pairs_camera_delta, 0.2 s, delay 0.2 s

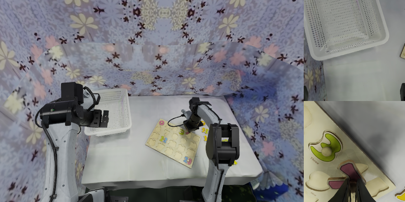R 241 186 893, -3 65 76, 94 -25 25, 9. L -244 79 609, 0 20 98, 100 4 -1, 98. Camera 845, 3 -66 -75

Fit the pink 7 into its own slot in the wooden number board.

R: position x=-60 y=-12 z=-4 rotation rx=+0.8 ry=-2.5 rz=-2.9 grip=-9 | L: position x=+0 y=+0 z=+0
